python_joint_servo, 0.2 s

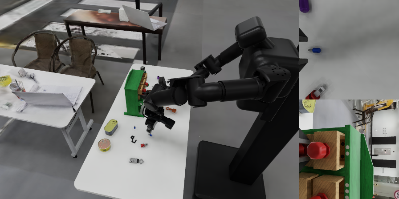R joints -37 -9 65 -74 -46 2 -52, 601 35 175, 97 5 -22, 6 -100 1, 20. L joints -93 24 -137 -65 -43 -41 -16, 505 212 60, 12 -3 -99, 27 96 0, 28. Camera 330 950 1042, 17 -70 -69, -97 -24 0
right.servo_j([-0.646, -0.163, 1.142, -1.298, -0.796, 0.026, -0.906])
right.gripper.move(0.020)
left.servo_j([-1.625, 0.412, -2.388, -1.128, -0.759, -0.716, -0.279])
left.gripper.move(0.028)

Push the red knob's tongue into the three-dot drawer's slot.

right.servo_j([-0.689, -0.163, 1.190, -1.264, -0.850, -0.007, -0.913])
right.gripper.move(0.019)
left.gripper.move(0.027)
